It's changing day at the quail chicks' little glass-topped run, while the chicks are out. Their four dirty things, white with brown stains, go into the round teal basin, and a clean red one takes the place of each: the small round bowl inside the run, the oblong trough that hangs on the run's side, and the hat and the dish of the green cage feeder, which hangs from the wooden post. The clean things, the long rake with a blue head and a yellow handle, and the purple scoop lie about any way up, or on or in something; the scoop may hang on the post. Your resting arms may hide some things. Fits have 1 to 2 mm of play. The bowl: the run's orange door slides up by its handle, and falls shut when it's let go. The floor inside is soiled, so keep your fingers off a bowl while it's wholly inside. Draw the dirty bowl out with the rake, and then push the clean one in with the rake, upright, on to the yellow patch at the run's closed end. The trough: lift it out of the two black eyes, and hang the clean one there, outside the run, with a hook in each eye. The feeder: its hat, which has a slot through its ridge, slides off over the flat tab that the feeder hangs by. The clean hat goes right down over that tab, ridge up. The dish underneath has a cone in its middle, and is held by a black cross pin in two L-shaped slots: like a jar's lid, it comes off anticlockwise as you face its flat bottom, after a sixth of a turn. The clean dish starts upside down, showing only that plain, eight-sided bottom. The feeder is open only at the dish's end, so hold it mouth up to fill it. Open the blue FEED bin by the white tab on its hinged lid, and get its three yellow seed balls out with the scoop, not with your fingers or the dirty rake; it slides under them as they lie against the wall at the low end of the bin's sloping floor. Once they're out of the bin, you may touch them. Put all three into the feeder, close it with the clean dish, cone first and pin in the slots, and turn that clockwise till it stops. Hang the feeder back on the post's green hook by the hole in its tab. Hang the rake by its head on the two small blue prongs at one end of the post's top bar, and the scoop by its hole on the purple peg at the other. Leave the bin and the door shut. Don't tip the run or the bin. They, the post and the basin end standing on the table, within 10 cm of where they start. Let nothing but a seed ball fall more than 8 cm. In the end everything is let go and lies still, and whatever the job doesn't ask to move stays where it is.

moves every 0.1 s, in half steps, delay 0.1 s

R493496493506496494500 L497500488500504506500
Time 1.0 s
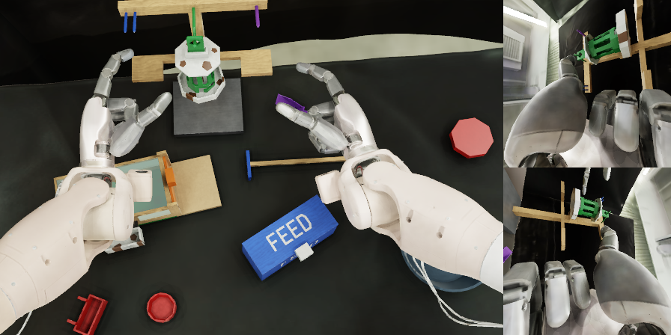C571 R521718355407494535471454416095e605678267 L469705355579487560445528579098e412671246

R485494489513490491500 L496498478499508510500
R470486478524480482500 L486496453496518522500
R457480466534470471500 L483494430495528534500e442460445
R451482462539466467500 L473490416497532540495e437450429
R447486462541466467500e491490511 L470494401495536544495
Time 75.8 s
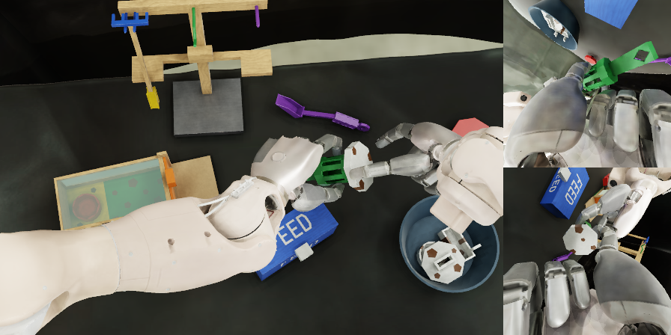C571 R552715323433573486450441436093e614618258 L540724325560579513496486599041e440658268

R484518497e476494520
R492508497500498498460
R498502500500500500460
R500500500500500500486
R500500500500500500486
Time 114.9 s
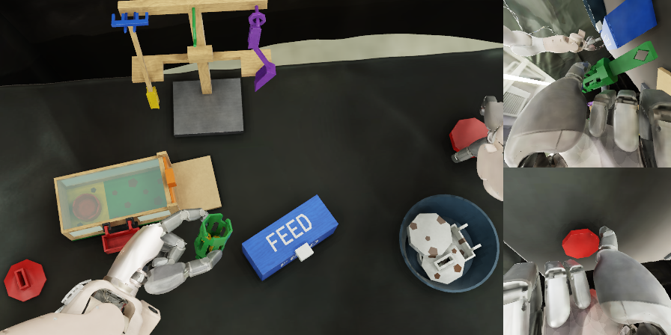C571 R608754349500600501443500418091e600641277 L491728298594528518476521595041e400667231

R498502500500502500462
R498500502500500500486
R500500500500500500486
R500500500500500500486
R500484500
R500468500
R502464502
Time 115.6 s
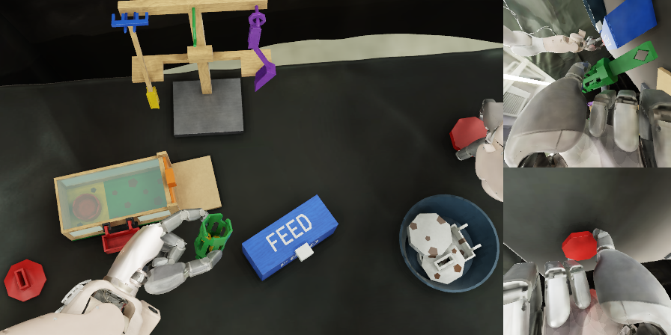C571 R608752349500600501442500419069e600641277 L491728298594528518476521595041e400667231

R502468500
R500482500
R500496500
hold
hold
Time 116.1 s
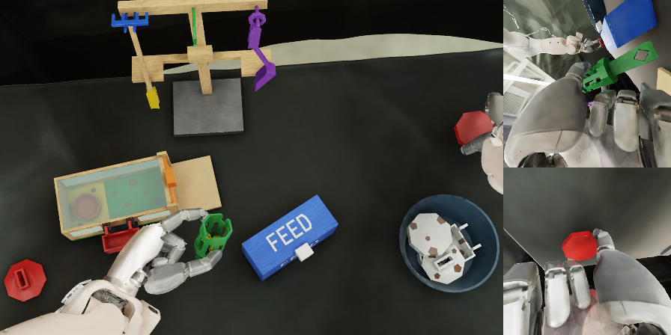C571 R608747349500600501442500419069e601635275 L491728298594528518476521595041e401667232

R491496493502496504490 L509500511500500504490
R479490488503492508490 L519500520499502508490
R452478478509484517490 L543496542497504516490
R428470466512476525490 L561496561494506524490
R415464459513472533490 L575492570496508528490
R405460454515470537490 L582494577496508530490
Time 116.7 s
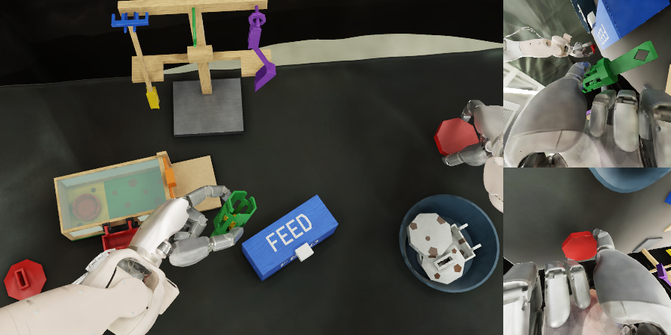C571 R592741341479598507458497409069e608631270 L503728311588546514475520595041e409664245

R403458452517468537490 L586494577496508530490
R403458452517468537490 L584494575496508530490
R403458452517468537490 L573494564496508526490
R403458452517468537490 L562494553496508520490
R405460454515468535490 L541496535497504514490
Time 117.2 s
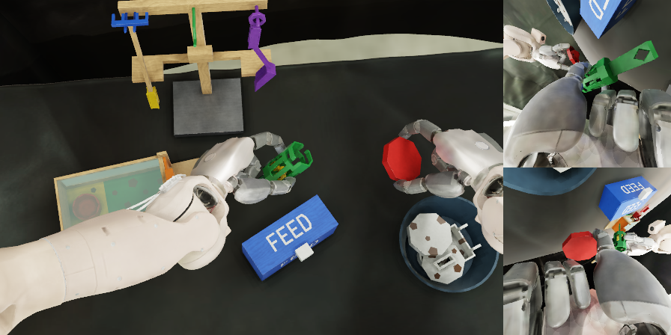C571 R567730329446584509486502401069e617630262 L521728329575566506476518595041e426659262

R405462454515468535490 L526498520497502508490
R421468460514474531490 L511500509
R436474467510480523490 L504498500
R458482479507486515490e515530489
R475492486503492510490e517530485
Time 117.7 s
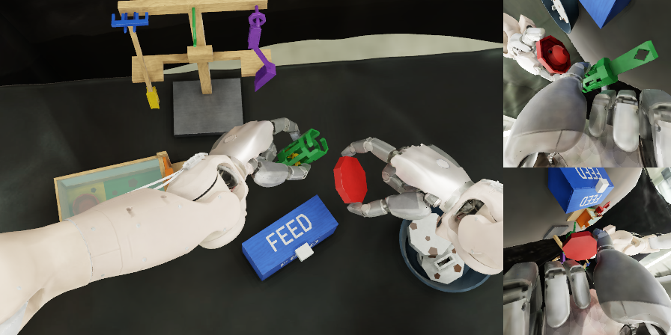C571 R546721318424565502509514401069e620637260 L526727333572569504477518596041e433658266

R492498495
hold
hold
hold
R499492514496496498490 L500494496506500502490
R500486528490494495490 L501488490512498505490
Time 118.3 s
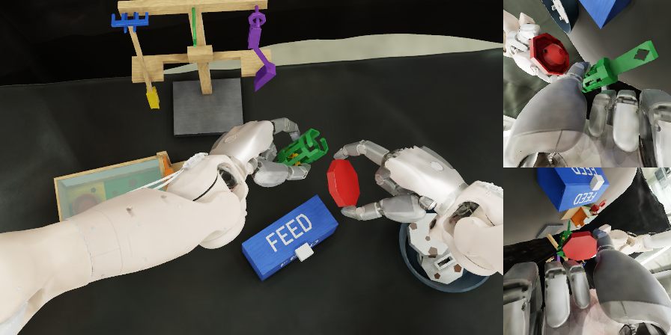C571 R544720318422563500511514402069e621640259 L526727333572570505477517596041e433657266

R502470554483490493490 L499486490514498505490
R502458574475486490490e474486526 L497488490512500505490
R497464566479486490490e474496526 L498494496506500502490
R494478550483490493490
R484498523490494495490
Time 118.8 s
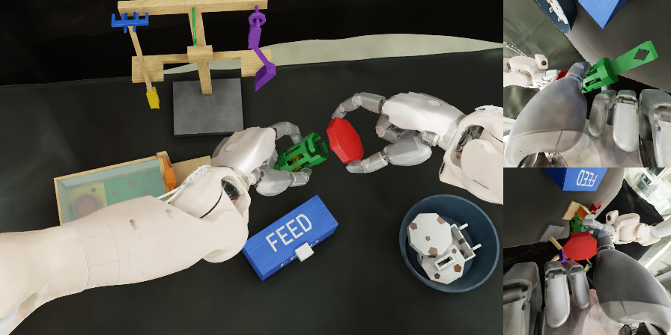C571 R544712335429567479522493403069e616637265 L526724331569572511475509597041e433654266

R478514500 Le506488504
R480520496e500522504 Le508486505
R480520494e504524502
R490512495
hold
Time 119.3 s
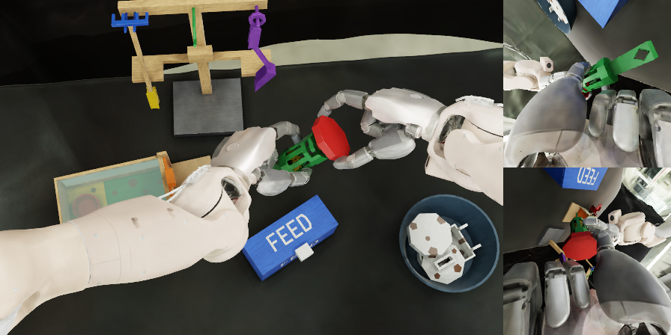C571 R539716334429567477523492403069e613639268 L526724331569571511476508597041e433653267

hold
hold
hold
hold
hold
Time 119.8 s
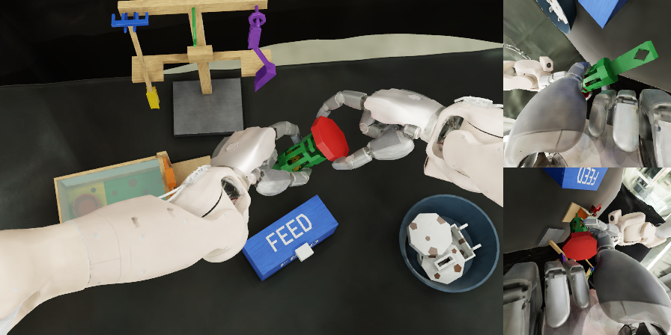C571 R539716334429567477523492403068e613640268 L526724331569571511475508597041e433653267

R498502500
R496504498498502502490
R496504498
R496504498
R498502498e508512495
R498504500e511514493
R498506498
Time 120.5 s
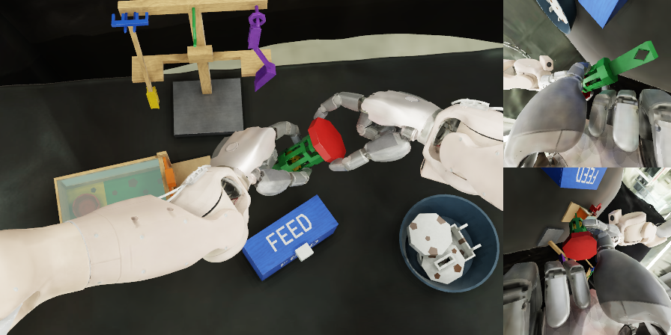C571 R538717334429566477523491403068e614641267 L526724331569571511475508597041e433653267

R496506498
R494506498
R494504498
R496504500498502500490
R496504498
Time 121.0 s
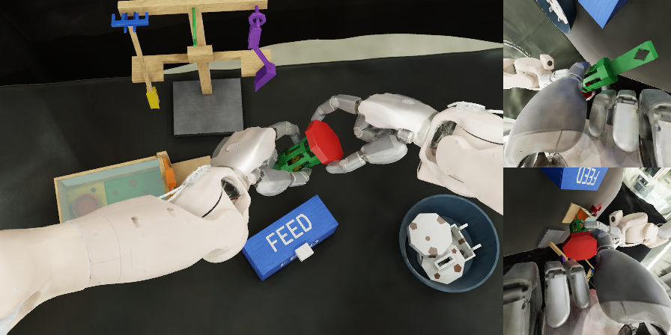C571 R537718333429566477522491403068e614643268 L526724331569571511475508597041e433653267

R496504498e506514496
R496504500e506516496
R496504498
R496504498
R496506498
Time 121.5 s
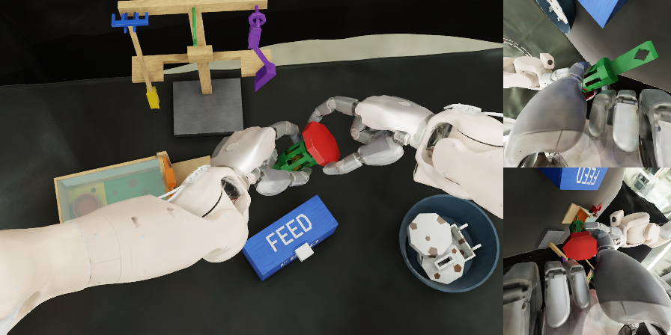C571 R536719333429566478522490403068e614644267 L526724331569571511475508597041e433653267

R494506498
R494506498
R496502500
R498500500
hold
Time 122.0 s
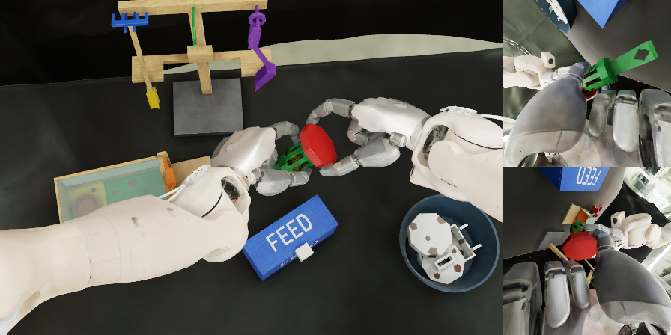C571 R535720332429566478522490403068e614644268 L526724331569571511475508597041e433653267

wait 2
R500500498492506497490
R500500496486512497490
R500498494476518494490
R502498494469526489490
R500496494469528489490
R498496494469528489490
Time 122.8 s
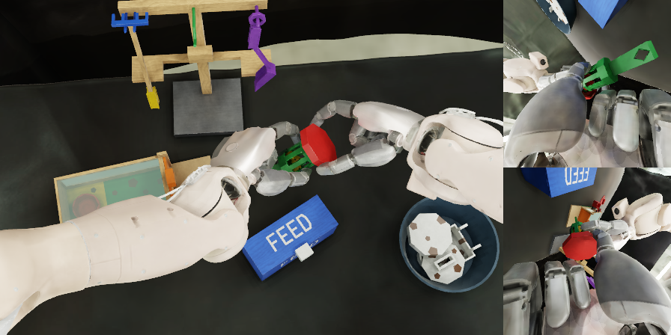C571 R535719332429566477503470405068e615642266 L526724331569571511476508597041e433653267

R498496496469528489490
R496496496469528491490
R496496496469528489490
R496494496469528489490
R496494496473526492490
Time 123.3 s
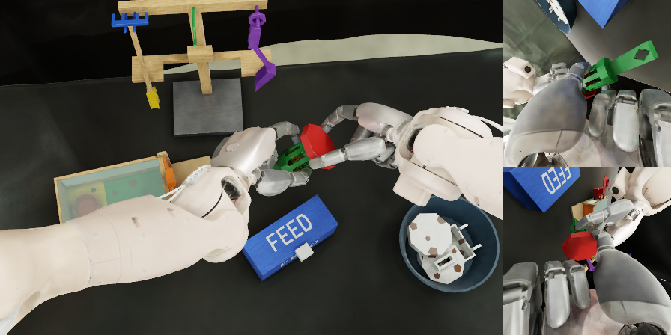C571 R535718331429566477470441425068e614637267 L526724331569571511476508597041e433653267

R496496498477522492490
R496498498482516495490
R496498498486512495490e475468512
R496498498486510495490e469462514
R496496500488510497490
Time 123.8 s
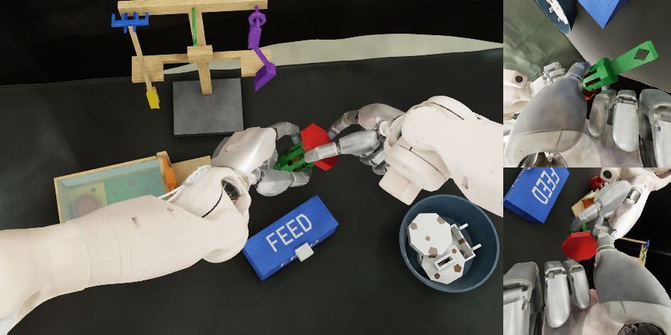C571 R534718331429566477456433440068e610633269 L526724331569571511476508597041e433653267

R498496498490510497490
R498498498490508497490e475472508
R496500498494504500490e477474508
R500500500
R500500500
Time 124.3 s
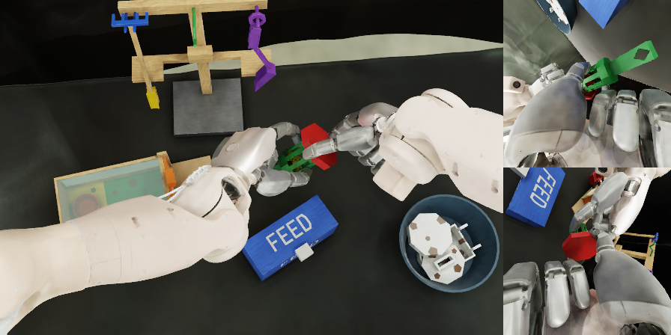C571 R534717331429566477451430448068e605628271 L526724331569571511476509597041e433653267

hold
hold
R500500500500500500524
R502498500500500500524
R500498500500500500513e488484501
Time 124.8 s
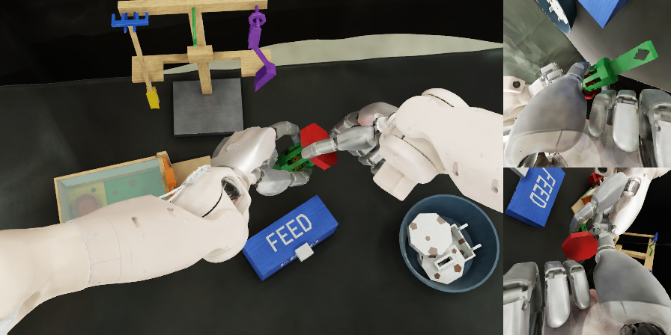C571 R534717331428566477451430448079e605628271 L526724331569571511475508597041e433653267

R500500500e488484503
hold
hold
hold
hold
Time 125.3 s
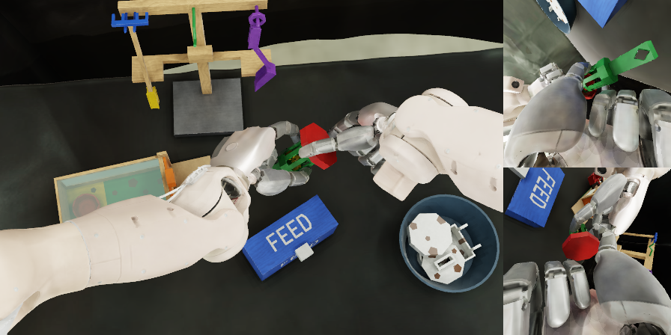C571 R534717331428566477451429449087e604626271 L526724331569571511475508597041e433653267

hold
hold
hold
R514488503
R525476508
R527470510504498498500e495466486
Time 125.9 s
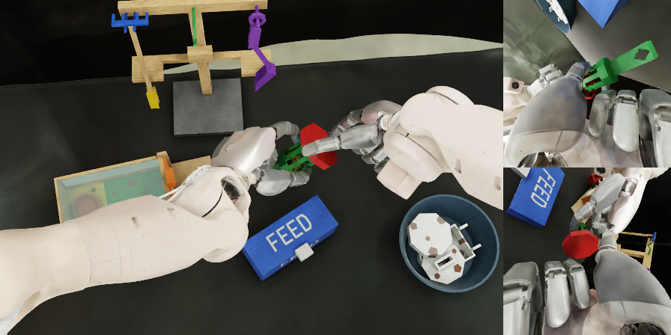C571 R536715331428566477451429449087e604625270 L526724331569571511475508597041e433653267

R527466510506494498500e489456485
R500470500520482498500
R475482492533474495500
R457486487541468493500 L489498493494498498490
R445486482547462494500 L477496486486496495490
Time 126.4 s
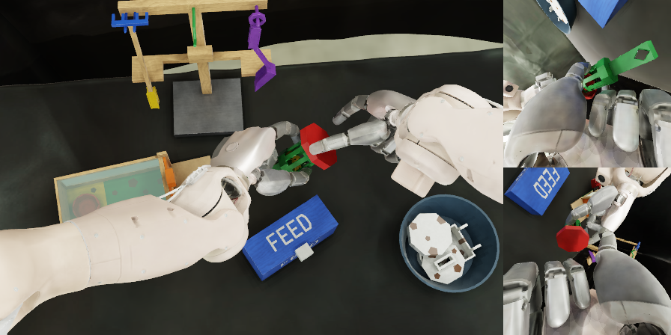C571 R534708331435574481461447425087e603617267 L525724330569571510475510596041e431652265

R445486482549460494496 L454492474471492490490e456480478
R445488482549460494500 L435488463457490485490e436476467
R445488482547460494500 L415482463453488480490
R445488482547460494500 L405478462450486478490
R443488481547460494500 L398472476456488478490
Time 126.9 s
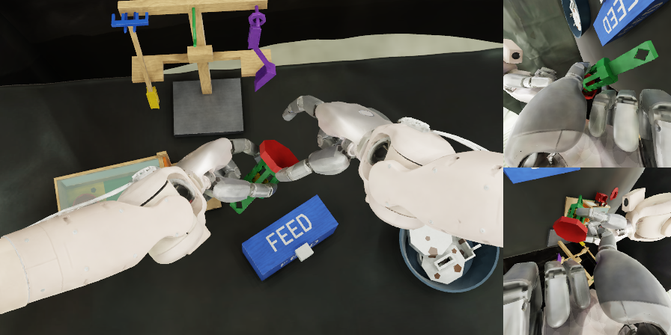C571 R518705326445583495494491401085e596613268 L507721320580559490472551581041e416649256

R443490481549460494500 L395466488464488477490
R445490480549460494494 L389460503470490474490
R445490480547460494494 L387456513476492472490
R443490481547460494500 L386454515478490474490
R443490481547460494500 L386454515478490474490
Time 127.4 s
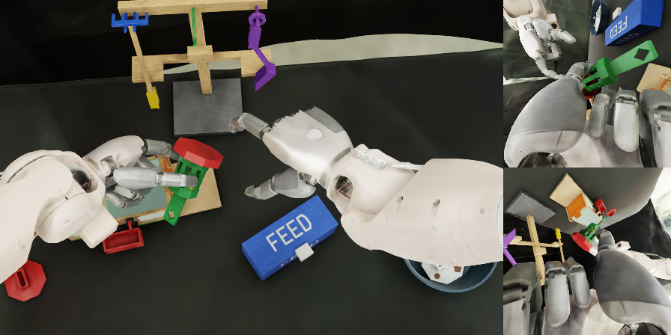C571 R503701320448584514533535412078e583610271 L477710320593534484482577561041e402647241

R445490482549460494500 L399458512482492476490
R445490480549460494500e465510511 L411464511484494479490
R443490479547460492495e501524516 L450472502483498483490
R445488486549462494495 L482480495485502487490
R445488484546462496500 L523484484485508489490
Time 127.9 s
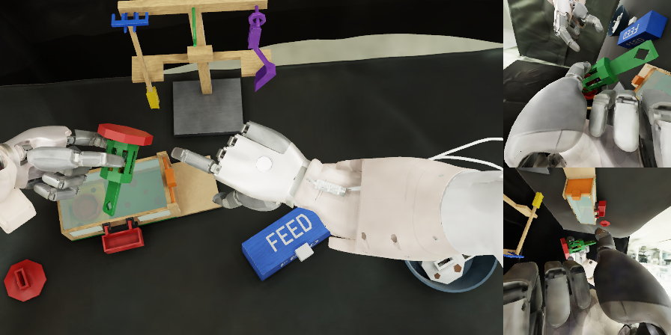C571 R489699316445578530561562451074e572611274 L458702322598515484495588548041e399646236

R443488481547460494500e481516511 L558488475483512493490
R451490484543466495500e495520512 L550492480486510495490e513480519
R459492487536472497500 L531498488492504497490e511478517
R471494492524480496500 L516496495
R482496497514488497500e523522512 L504498500
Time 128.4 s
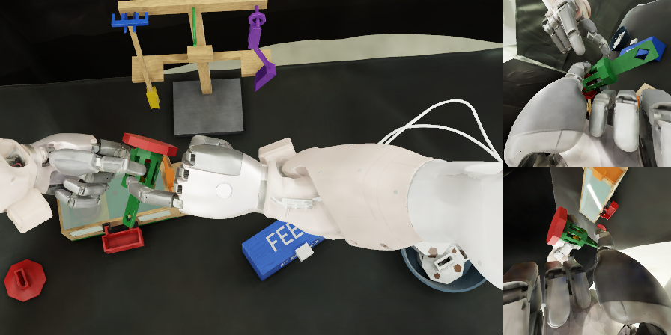C571 R476696311436566540572569501073e568615277 L468699317597507476502593537041e401643240

R492500497508494499500e531522511
hold
hold
hold
R492508505
R483514511500498502500
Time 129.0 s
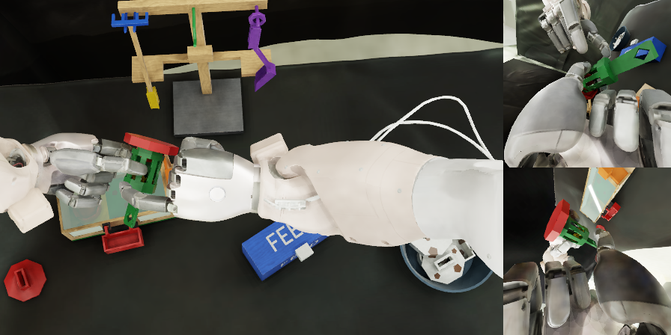C571 R474696311435565540573569506073e570618278 L468699317597507476502593537041e401643240

R477520512e510550521
R475526514e516558523
R483524515
R483518509
R490508503502500500460e507526507
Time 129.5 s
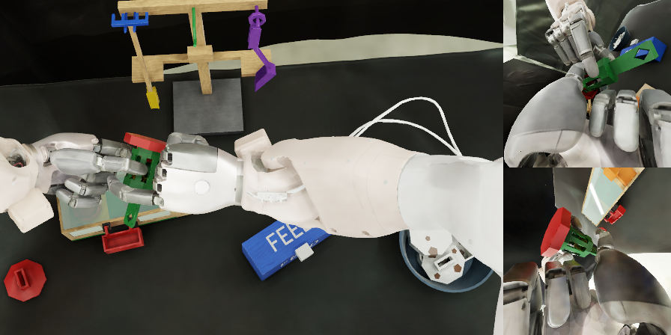C571 R468702315435564540572569506073e570628282 L468699317597507476503593537041e401643240

R498502500500500502460e516518505
R502500502500500502480
R500498502500500500484
R500498502500500500484
R500498502500502500484
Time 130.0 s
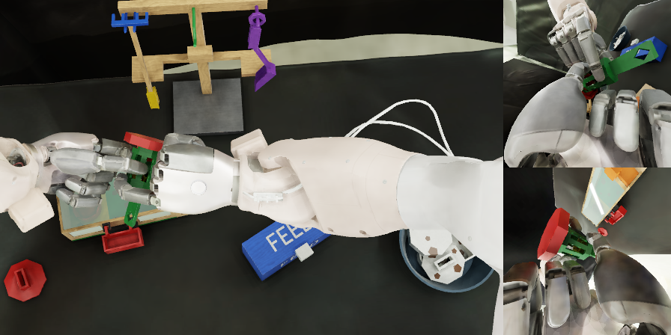C571 R468702315434564540572569507042e571630283 L468699318597507476503593537041e401643240

hold
hold
hold
hold
L500500500500502500526
L498500500500502500526
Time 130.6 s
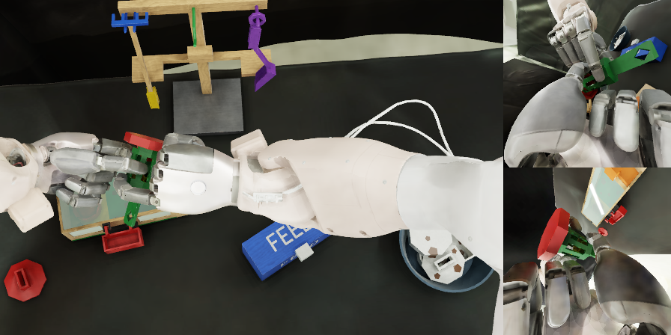C571 R468702315434564540572569507042e571630283 L468699318597507476503593538044e401643240

L500500500500500500516
hold
hold
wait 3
R504504494492500501490 L486498503
R511508491484500503490 L469498508
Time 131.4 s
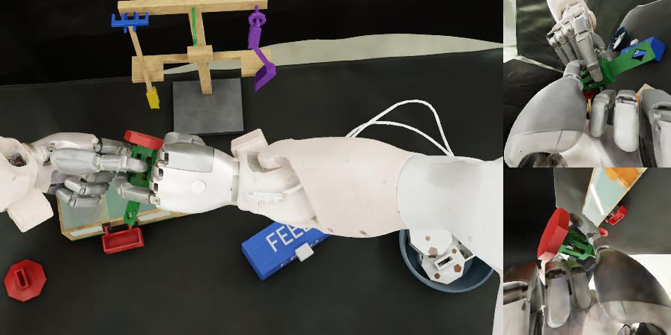C571 R468702315434565539572570505042e573631283 L467699318597507475503593538062e401643240

R521516484466504503490e544532503 L453498510
R530522476450506502490e560544503 L441498511
R538524475444508504490 L442516497509502513500e496486494
R538526471441508505490 L447532482516504523500e489482481
R538526471439508505490 L440546467526506532500
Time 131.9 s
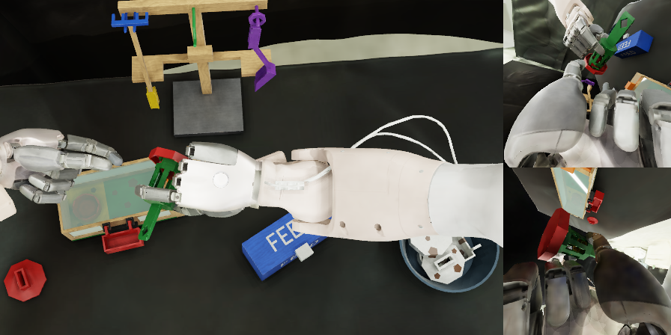C571 R477708308433574509569566469042e584639282 L452702318595518474495590544062e400642236

R538526471440508503490e559556489 L431564454533510541500
R538526471440508503490e559558485 L426566452535510545500
R540528471439508505490 L426566452535508545500
R538526471441508505490 L426566450535508545500
R538526471440508503490 L426568450537508545500
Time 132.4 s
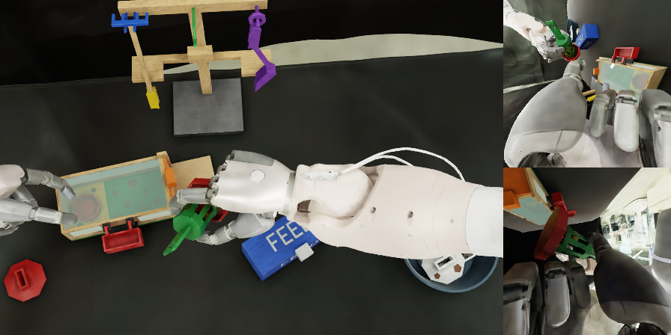C571 R487715300430566472563538432042e596651279 L433721304574564479467562571062e393642220

R534524475446506504490 L428568450537508545500
R530520478454506504490 L428568448535510545500
R519514485470504502490 L430566450533510543500
R511508491482502501490 L434564453531508543500
R504502496492502501490e515520489 L447552462525506534500
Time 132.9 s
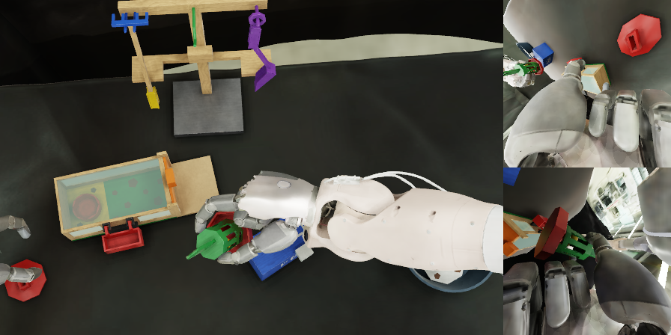C571 R493719295427551454559512420042e602657276 L415738292542591498457521588062e390645204

Re513520489 L458542469520504526500
L472528480513502517500
L483516487507502511500
L491506493504502504500
L498502498
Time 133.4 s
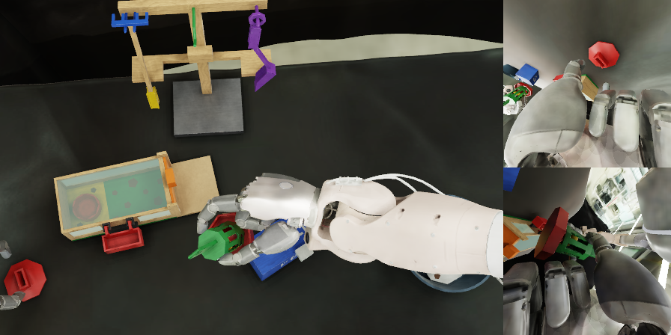C571 R494720294427550453559511420042e603660275 L406746286524596510459501591062e390647199

hold
hold
L502512502502498500490
L504524504502498500490
L508536505500500500492
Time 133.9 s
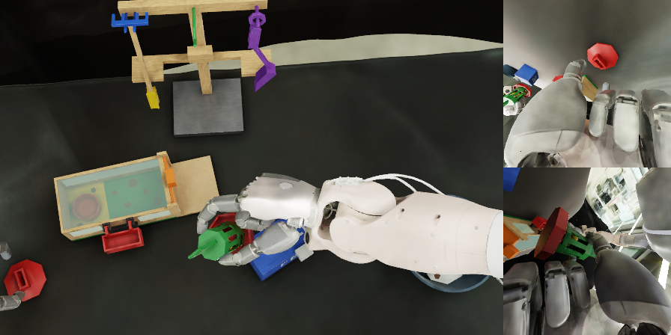C571 R494720294427550453559511420042e603660275 L406748286524596511458500591056e390647201

L510544505
L508536503
L506524500
L504512500500500500465
L502504500500500500465
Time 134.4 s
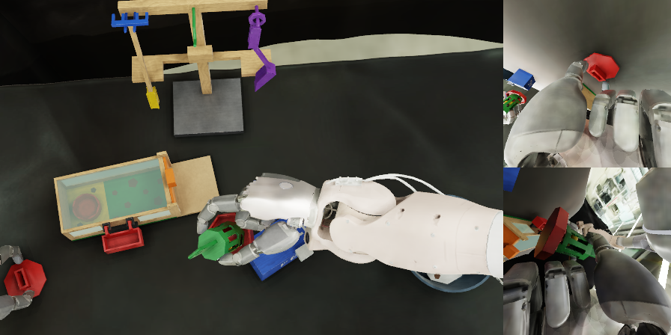C571 R494720294427550453559511420042e603660275 L408756287525596511458500591041e391648210

L500500500500500500487
L500500500500500500487
L500502500500500500487
L500484500
L500468498
L496464502
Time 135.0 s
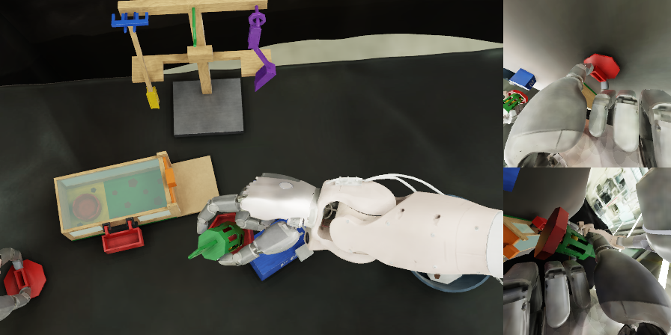C571 R494720294427550453559511420042e603660275 L409754287525596511459500591031e390648209

L498466502
L498482502
L498496502
hold
hold
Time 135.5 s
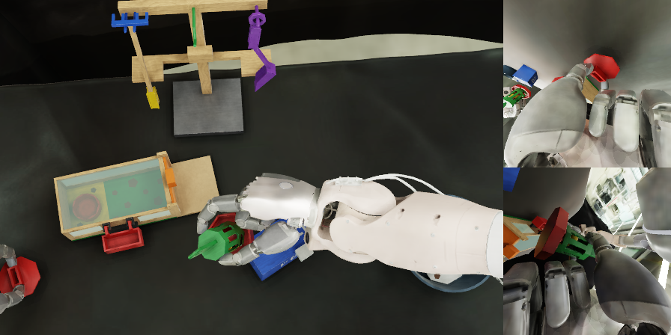C571 R494720294427550453559511420042e603660275 L408749287525596511458500591031e390647203

hold
L510492501504506500490
L518484499506512500490
L538464499510524501490
L558450499516534503490
L572438498522542504490
Re509514493 L583428495524550502490
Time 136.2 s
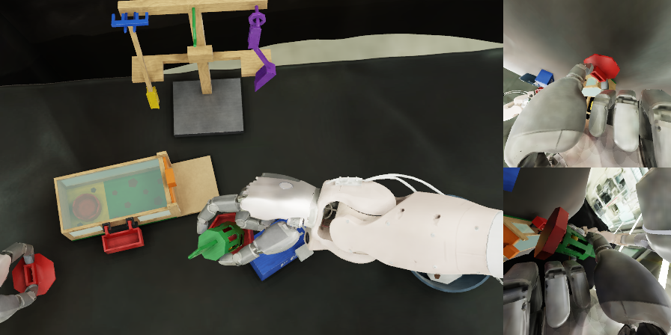C571 R494720294427550453559511420042e603660275 L419740287526595515480490597031e390647197

Re509516491 L585426497524550502490
L585426497524550502490
L585426495524552502490
L587426497524552504490
L587426497524552504490
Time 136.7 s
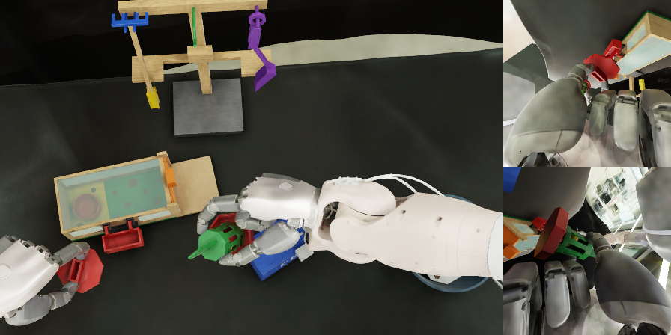C571 R494720294427550453559511420042e604662274 L443720285534592522529468590031e391647192

L589426497524552502490
R482498503506500504490e496520498 L587428497524550502490
R463494505511502509490e486526503 L587428497524552502490
R462494503511504509490 L575438496522544502490
R466494503511504507490 L564448497518536501490
